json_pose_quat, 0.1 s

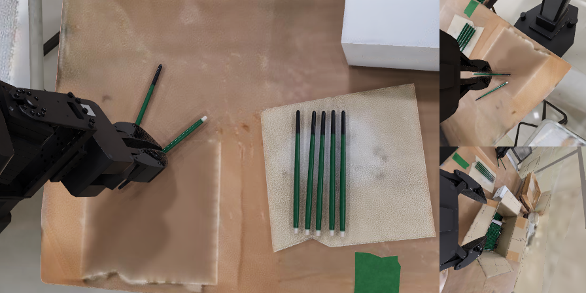R 372 -446 242, 74 30 -60, 38 -93 -1, 92. L 365 84 23, 6 -12 -99, 78 63 -3, 5. Camera 297 -207 698, 11 30 -95, 3 -95 -30
{"right": {"position": [0.372, -0.446, 0.242], "rotation": [0.088, -0.878, -0.170, -0.439], "gripper": 0.092}, "left": {"position": [0.365, 0.084, 0.023], "rotation": [0.052, 0.431, 0.900, -0.042], "gripper": 0.005}}

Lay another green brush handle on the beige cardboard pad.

{"left": {"position": [0.369, 0.079, 0.045], "rotation": [0.058, 0.430, 0.900, -0.044], "gripper": 0.000}}
